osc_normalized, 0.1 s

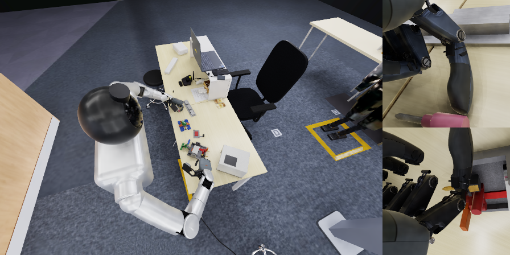R 322 -159 71, -31 13 -94, 40 92 0, 38, tips 22 90 51, 6 152 133, -22 87 78, -43 102 82, -63 120 75. L 380 427 7, -4 -36 -93, -100 9 0, 21, tips 20 -60 63, 14 -131 134, -18 -101 59, -38 -117 63, -56 -130 67. Camera 177 -462 1081, 19 52 -83, 94 -34 0

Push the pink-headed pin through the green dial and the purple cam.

[0.000, 0.000, 0.000, 0.000, 0.000, 0.000, 0.22, 0.000, 0.000, 0.000, 0.000, 0.000, 0.000, 0.000, 0.000, 0.000, 0.000, 0.000, 0.000, 0.000, 0.000, 0.000, 0.004, 0.000, 0.003, 0.004, 0.005, 0.001, 0.43, 0.000, 0.000, 0.000, 0.000, 0.000, 0.000, 0.000, 0.000, 0.000, 0.000, 0.000, 0.000, 0.000, 0.000, 0.000]
